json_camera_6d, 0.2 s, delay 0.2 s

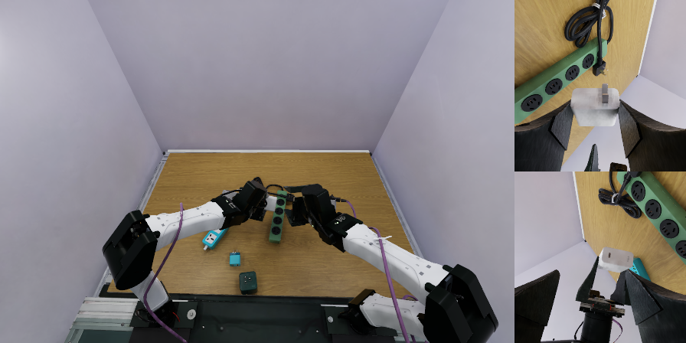R 110 97 769, -19 -25 95, 4 97 26, 83. L 25 118 826, 22 -7 97, 16 -98 -11, 53. Camera 828, -3 -67 -74
{"right": {"position": [0.110, 0.097, 0.769], "rotation": [0.981, -0.083, 0.172, 0.037, 0.965, 0.258], "gripper": 0.083}, "left": {"position": [0.025, 0.118, 0.826], "rotation": [-0.962, -0.183, 0.201, 0.164, -0.981, -0.107], "gripper": 0.053}}

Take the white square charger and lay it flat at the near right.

{"right": {"position": [0.102, 0.087, 0.772], "rotation": [0.986, -0.072, 0.150, 0.027, 0.959, 0.282], "gripper": 0.083}, "left": {"position": [0.037, 0.083, 0.819], "rotation": [-0.972, -0.087, 0.217, 0.029, -0.967, -0.254], "gripper": 0.040}}
